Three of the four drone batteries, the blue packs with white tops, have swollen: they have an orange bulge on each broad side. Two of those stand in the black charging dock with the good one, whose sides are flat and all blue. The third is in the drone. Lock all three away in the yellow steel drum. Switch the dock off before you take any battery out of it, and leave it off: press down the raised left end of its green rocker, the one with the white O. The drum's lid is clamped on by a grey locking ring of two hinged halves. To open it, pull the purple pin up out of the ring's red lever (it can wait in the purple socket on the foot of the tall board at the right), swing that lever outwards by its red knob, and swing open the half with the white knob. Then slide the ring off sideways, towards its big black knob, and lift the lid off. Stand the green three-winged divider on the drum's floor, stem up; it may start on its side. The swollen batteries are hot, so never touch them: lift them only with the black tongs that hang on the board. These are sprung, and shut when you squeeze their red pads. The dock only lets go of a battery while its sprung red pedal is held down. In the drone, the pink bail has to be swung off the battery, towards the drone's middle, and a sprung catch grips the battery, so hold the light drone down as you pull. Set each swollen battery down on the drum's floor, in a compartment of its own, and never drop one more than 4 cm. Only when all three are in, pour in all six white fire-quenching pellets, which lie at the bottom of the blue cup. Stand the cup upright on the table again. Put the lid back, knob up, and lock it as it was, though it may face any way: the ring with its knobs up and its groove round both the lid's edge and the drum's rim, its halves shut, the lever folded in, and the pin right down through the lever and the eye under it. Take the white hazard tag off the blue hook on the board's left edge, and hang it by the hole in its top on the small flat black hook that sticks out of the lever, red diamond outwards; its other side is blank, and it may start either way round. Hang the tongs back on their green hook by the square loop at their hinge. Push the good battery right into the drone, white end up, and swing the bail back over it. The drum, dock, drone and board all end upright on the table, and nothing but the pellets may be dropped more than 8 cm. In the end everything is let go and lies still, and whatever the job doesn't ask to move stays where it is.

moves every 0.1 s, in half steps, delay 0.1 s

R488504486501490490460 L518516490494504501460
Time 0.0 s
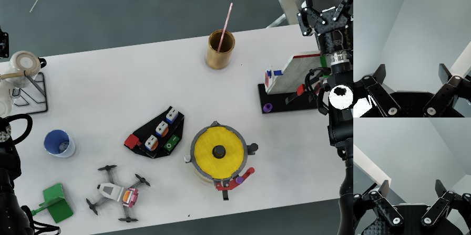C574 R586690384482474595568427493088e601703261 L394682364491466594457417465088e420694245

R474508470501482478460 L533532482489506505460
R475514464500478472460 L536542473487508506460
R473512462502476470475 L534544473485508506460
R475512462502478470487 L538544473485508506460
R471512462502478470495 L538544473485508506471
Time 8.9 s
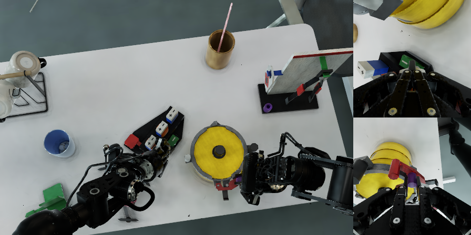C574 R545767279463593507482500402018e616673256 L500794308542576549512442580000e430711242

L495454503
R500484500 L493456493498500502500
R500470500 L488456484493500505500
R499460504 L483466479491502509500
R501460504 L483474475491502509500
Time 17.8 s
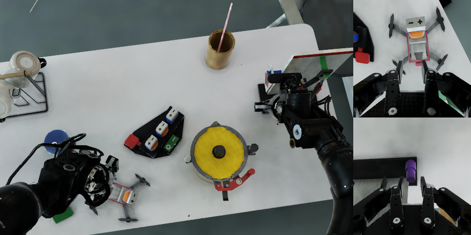C574 R576789340499593536400500497036e590692270 L458773278505600501546496589035e436652251

R494452483 L531486510507522505500
R492458475492502501500 L527488508508518503500
R484456457486504500500 L529488510507522505500
R480450459486502500500 L533486511507524505500
R482452457486500500500 L533486511509524505500
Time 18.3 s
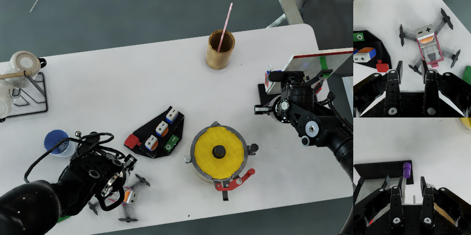C574 R573777331500596527400500499036e597682269 L467769281502600508564493576035e444649252

R480452457486502502500 L533486511510524503500
R480452457488502502500e498444502 L533488511508522503500
R482452457488502500500e492438501 L533488511507522505500
R481446461488502498500 L535486511509524505500
R479450461486502500500 L533486511509524505500e510496499
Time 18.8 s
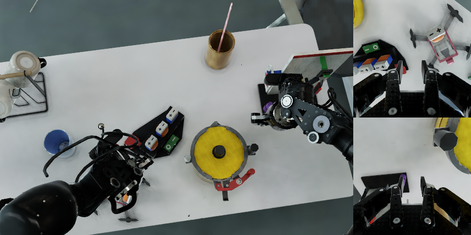C574 R568765317499599512400499502036e598670268 L475766283501599515579490560035e451647251

R482452459486500500500 L538484514509528505500e510498499
R478450456488500498500 L542484514509530505500
R485468478494500499500 L527488510508520503500
R487472480494498499500 L529488510508520503500
R484470459488502500500e471454492 L540484514509530505500
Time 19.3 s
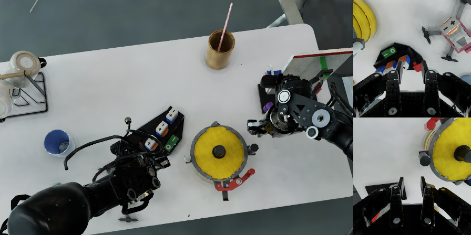C574 R563755307499600500400499504036e592656267 L484763286501597522591490540035e456645251

R476470454488500500500 L552482516511536506500e520500499
R476476454488500498500 L552482518513534506500e516502500
R481490453488500498500e468470495 L548486517511532506500
R482496459490500499500 L548488517513534508500
R483504465492500501500 L544490514511530506500
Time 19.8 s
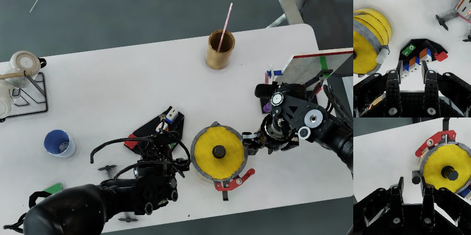C574 R558751294499599488400500506036e585647266 L497759290504595532599493509035e462645250

R490508472492500499500 L541492512509526505500e508508503
R491512477492500499500e464488501 L533492513508522503500e499512508
R493514481494500499500e455486502 L527498508506516501500
R492508487 L521498507506514503500
R494508487496500499500 L521498505504514503500
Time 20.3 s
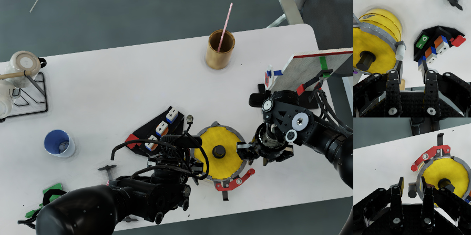C574 R555753288499598482400500506036e579645266 L505757293508592538599497488035e465647250

R495508489 L519498507504512501500e495510505
R497508492496500499500e464494499 L515498506504508501500e491512509
R495508491e458492498 L512500504502506500500
R495506495500498500500 L511498506504508503500
R495508491498500500500 L514500504504508503500
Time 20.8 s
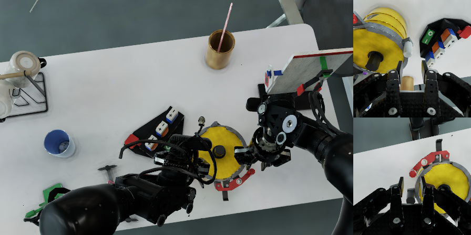C574 R554755285499598479400500507036e573645266 L509757294510591540598499478035e466648251

R497508492e478500501 L516498504504508501500
R499506494e480500499 L510498503502506500500e493506505
Le491506505
hold
hold
